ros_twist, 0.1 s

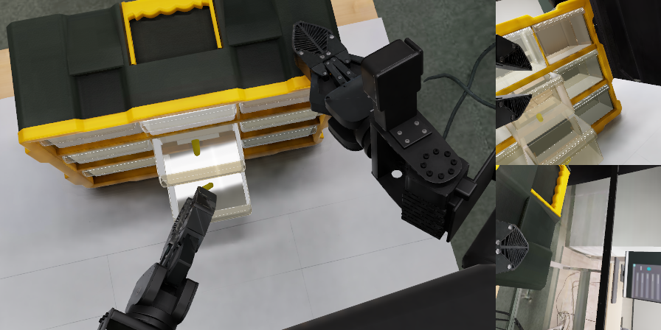R 427 -100 330, 88 26 -39, 28 -96 0, 0. L 275 67 234, 79 -46 -40, -16 48 -86, 32. Camera 153 32 960, 21 -5 -98, -22 -98 0

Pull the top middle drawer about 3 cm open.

right_twist: {linear: {x: 0.000, y: 0.000, z: 0.000}, angular: {x: 0.00, y: 0.00, z: 0.00}}
right_gripper: {position: 0.000}
left_twist: {linear: {x: 0.051, y: 0.001, z: 0.082}, angular: {x: -0.57, y: -0.29, z: 0.27}}
left_gripper: {position: 0.032}
